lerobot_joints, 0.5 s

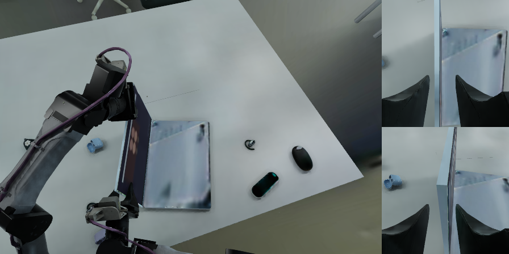R joints 83 146 120 34 77 -13, 234 172 189, 99 11 3, 11 -99 10, 34. L joints -30 118 133 -64 -15 -29, 446 172 267, 67 -9 -74, 3 -99 15, 34. Camera 64 -19 895, 47 0 -88, 4 -100 1
{"right_j1.pos": 83.5, "right_j2.pos": 146.5, "right_j3.pos": 119.9, "right_j4.pos": 33.9, "right_j5.pos": 77.1, "right_j6.pos": -12.6, "right_grip.pos": 39, "left_j1.pos": -30.2, "left_j2.pos": 118.1, "left_j3.pos": 132.8, "left_j4.pos": -64.4, "left_j5.pos": -14.8, "left_j6.pos": -29.4, "left_grip.pos": 39}

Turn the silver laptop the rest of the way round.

{"right_j1.pos": 80.1, "right_j2.pos": 152.0, "right_j3.pos": 127.9, "right_j4.pos": 35.1, "right_j5.pos": 78.6, "right_j6.pos": -17.3, "right_grip.pos": 37, "left_j1.pos": -28.4, "left_j2.pos": 124.1, "left_j3.pos": 133.6, "left_j4.pos": -61.8, "left_j5.pos": -12.7, "left_j6.pos": -27.2, "left_grip.pos": 36}
